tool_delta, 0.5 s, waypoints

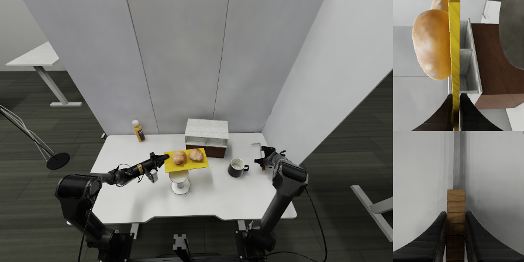R 431 866 523, 8 90 43, 98 0 -18, 16. L -152 684 450, 83 9 55, -6 100 -7, 4. Camera 901, 0 73 68, 100 0 0

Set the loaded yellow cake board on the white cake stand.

R498503523499503501484 L537525434493480499496
